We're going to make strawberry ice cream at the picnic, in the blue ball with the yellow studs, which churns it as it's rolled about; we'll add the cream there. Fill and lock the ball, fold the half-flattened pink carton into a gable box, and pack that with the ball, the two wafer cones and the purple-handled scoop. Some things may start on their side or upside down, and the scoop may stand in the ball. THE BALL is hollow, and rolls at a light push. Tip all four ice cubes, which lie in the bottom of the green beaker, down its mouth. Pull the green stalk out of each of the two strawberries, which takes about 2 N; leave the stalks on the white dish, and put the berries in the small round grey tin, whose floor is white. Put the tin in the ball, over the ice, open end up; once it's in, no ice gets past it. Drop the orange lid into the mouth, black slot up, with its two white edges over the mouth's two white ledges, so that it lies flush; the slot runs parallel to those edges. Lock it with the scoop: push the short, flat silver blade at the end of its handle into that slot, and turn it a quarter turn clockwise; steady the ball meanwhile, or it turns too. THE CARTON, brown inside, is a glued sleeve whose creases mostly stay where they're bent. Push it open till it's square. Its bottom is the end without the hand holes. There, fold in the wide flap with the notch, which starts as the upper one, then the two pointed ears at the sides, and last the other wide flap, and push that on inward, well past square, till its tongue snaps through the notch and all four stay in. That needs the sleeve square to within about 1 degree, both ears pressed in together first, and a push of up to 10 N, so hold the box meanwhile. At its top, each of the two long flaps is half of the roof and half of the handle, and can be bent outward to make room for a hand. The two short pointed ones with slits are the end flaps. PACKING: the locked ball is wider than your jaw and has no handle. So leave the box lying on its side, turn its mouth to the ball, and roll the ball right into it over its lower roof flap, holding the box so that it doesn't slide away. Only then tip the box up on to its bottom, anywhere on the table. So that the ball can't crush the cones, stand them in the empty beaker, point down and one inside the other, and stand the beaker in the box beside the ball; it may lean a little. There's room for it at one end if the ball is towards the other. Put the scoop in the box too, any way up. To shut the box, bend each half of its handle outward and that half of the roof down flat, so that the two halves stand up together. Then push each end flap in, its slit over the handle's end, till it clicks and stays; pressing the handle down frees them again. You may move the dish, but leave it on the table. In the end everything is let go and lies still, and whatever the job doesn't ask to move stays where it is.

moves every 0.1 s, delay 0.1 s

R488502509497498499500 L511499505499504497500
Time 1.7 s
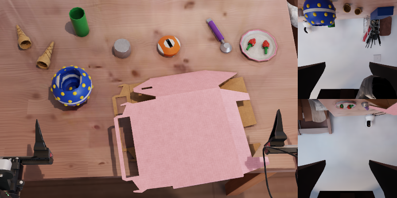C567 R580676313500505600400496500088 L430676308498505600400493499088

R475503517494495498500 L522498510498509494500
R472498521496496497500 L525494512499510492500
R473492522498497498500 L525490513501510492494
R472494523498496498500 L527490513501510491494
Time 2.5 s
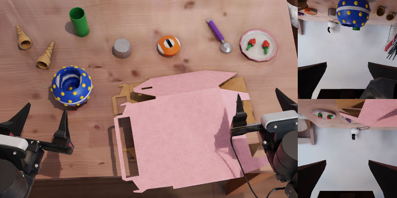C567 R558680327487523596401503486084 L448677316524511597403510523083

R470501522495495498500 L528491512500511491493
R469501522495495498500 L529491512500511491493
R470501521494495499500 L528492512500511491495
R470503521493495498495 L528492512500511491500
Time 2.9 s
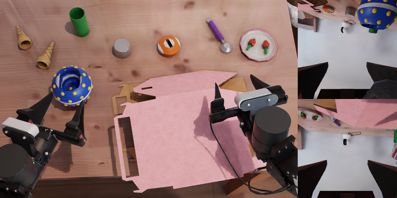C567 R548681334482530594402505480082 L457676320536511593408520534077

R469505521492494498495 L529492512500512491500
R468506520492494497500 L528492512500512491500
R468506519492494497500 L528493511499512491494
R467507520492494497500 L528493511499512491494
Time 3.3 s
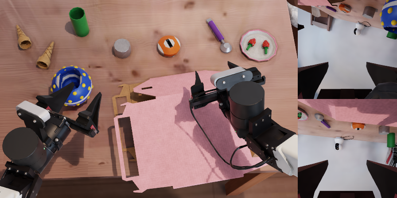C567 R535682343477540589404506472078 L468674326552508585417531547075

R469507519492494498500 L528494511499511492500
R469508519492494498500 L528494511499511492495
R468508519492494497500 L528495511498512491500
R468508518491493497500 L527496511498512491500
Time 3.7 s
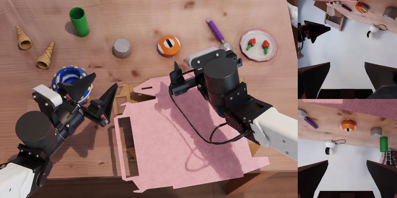C567 R523683351472548583407506465078 L478673330564504577428540557068

R468508518491493497494 L517497506499507494500
R468509519491493496494 L507498501500503498500
R468510518492493496500
R469510517491493496500
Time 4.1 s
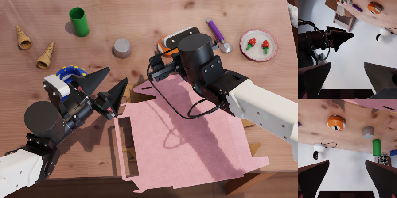C567 R510685359468557576410506458073 L484672332570501572436545562067

R468510518491493496500
R469511517491493496500
R469512516491493496495
R469512517491493496495
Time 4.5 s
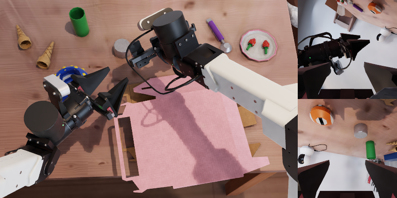C567 R498686367464564568413504450072 L484672332570501571436545562067

R471512515492494496500
R482512507493495496500
R485512505494496496500
R485510507495496497500
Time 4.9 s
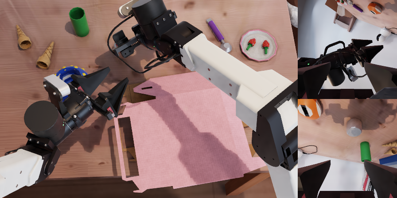C567 R489687373463570561416503445068 L484672332570501571436545562067

R485510507495496498500
R488511504495496498500
R490510502496497498500
R492510502496498498500
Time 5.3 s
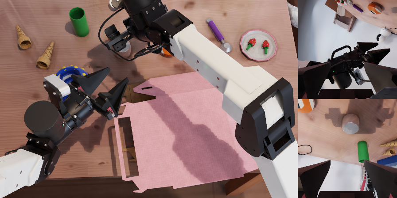C567 R484688376462573557418502442068 L484672332570501571436545562067

R492509502496498498500
R492510501496497498500
R493511501497497498500
R493511500497498498500
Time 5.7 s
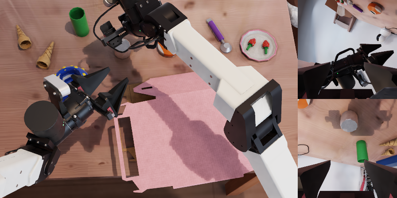C567 R481688378462574555419502441068 L484672332570501571436545562067

R495510499497498498500
R497509498498499498500
R499509498
R499508499
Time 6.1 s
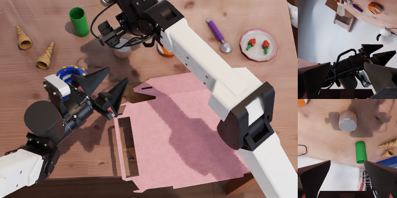C567 R480689378462576553420502440068 L484672332570501571436545562067

R499508499
R498507499
R498507499
R498506499
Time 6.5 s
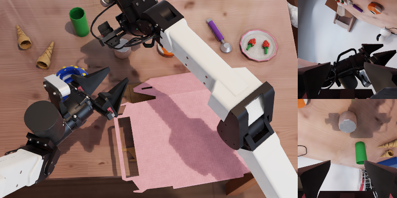C567 R480689378462576553420502440068 L484672332570501571436545562067

R499508499
R499508499
R499507499
R498504500
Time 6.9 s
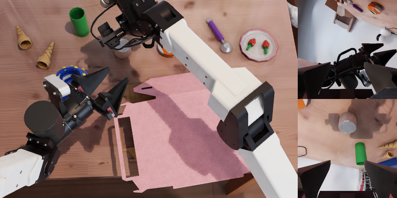C567 R480690377462576553420502440068 L484672332570501571436545562067

R498504500
R498503500
R499505499
R498505499
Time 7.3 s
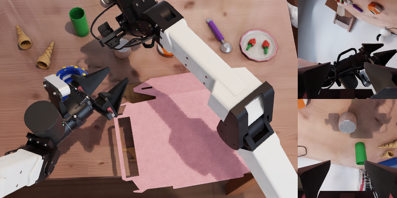C567 R480690378462576553420502440068 L484672332570501571436545562067

R498505500
R498503500
R499505499
R499506499
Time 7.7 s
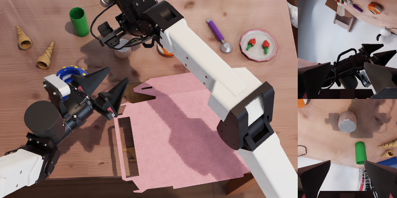C567 R480690378462576553420502440068 L484672332570501571436545562067

R498505500
R498503500
R499505499
R499507499
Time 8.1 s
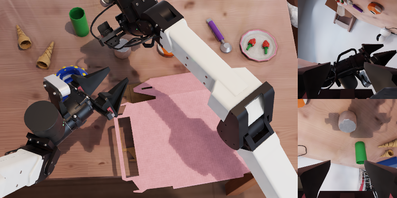C567 R480689378462576553420502440068 L484672332570501571436545562067

R499506499
R499505499
R498505500
R498503500
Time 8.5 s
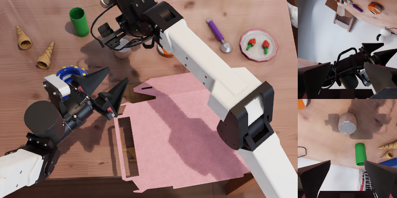C567 R480690377462576553420502440068 L484672332570501571436545562067

R499505499
R499508499
R499507499
R498505499
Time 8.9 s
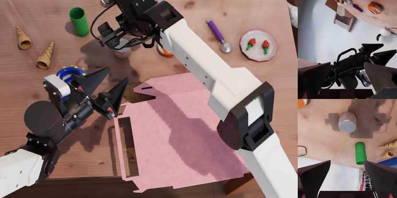C567 R480689378462576553420502440068 L484672332570501571436545562067

R499506499
R499506499
R499506500
R498503500
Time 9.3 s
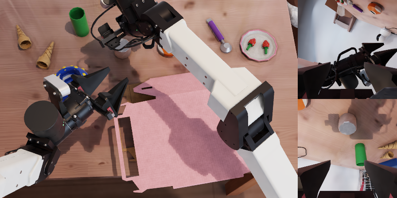C567 R480691377463577552420502440068 L484672332570501571436545562067

R498502500
R498503500
R498503500
R498502500
R498503500
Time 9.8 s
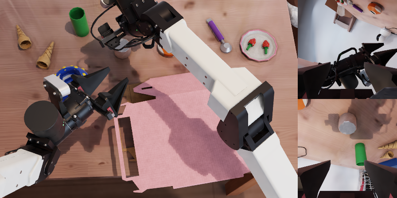C567 R480690377462576552420502440068 L484672332570501571436545562067

R498504500
R499505499
R499506499
R499507499
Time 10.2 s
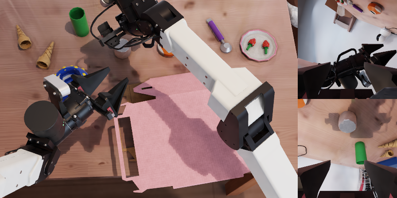C567 R480690378462576553420502440068 L484672332570501571436545562067

R499504500
R498504500
R498504500
R499506499
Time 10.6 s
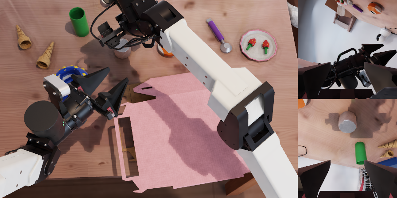C567 R480689378462576553420502440068 L484672332570501571436545562067

R499509499
R499507499
R498503500
R499505500
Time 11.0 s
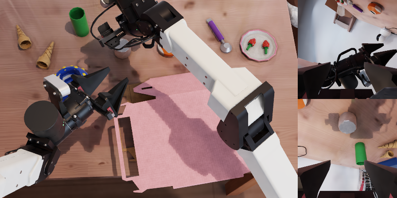C567 R480690377462576553420502440068 L484672332570501571436545562067

R499504500
R499507499
R499506499
R499505500
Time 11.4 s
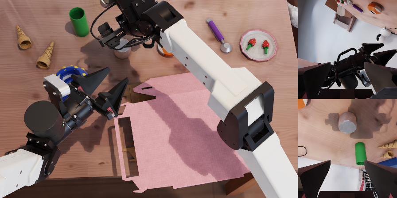C567 R480690377462576552420502440068 L484672332570501571436545562067

R498503500
R498503500
R498503500
R498503500
R498504500
R499506499
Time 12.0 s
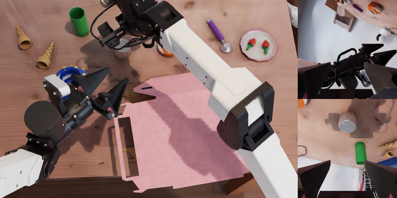C567 R480689378462576553420502440068 L484672332570501571436545562067

R499506499
R499505500
R498503500
R499504500
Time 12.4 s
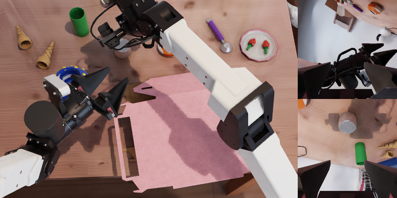C567 R480690378462576553420502440068 L484672332570501571436545562067

R499506499
R499506499
R500521497
R502535496
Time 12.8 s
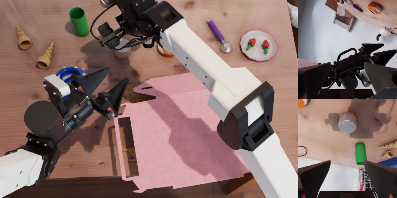C567 R480691377462576552420502440068 L484672332570501571436545562067

R501535497
R500531499
R500530500
R501529500
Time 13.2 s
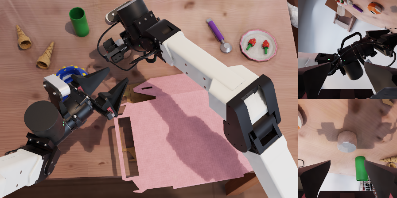C567 R482705375463578551420502440068 L484672332570501571436545562067

R497527505
R494522510
R494518509
R497517505
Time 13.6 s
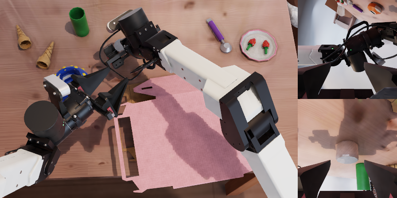C567 R481713376462576553420502440068 L484672332570501571436545562067

R497512505
R498509503499499500492
R500509501499499499492
R501508499499499499484
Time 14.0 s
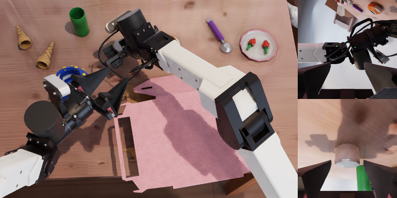C567 R480715378462576553420502440063 L484672332570501571436545562067

R500508499499499499484
R500508499499499499484
R500507499499499499484
R500507499499499499492
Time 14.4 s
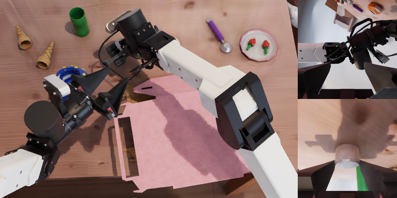C567 R480715378462576553420502440048 L484672332570501571436545562067

R500507499499499499492
R500500499499500499492
R500492500
R500485500
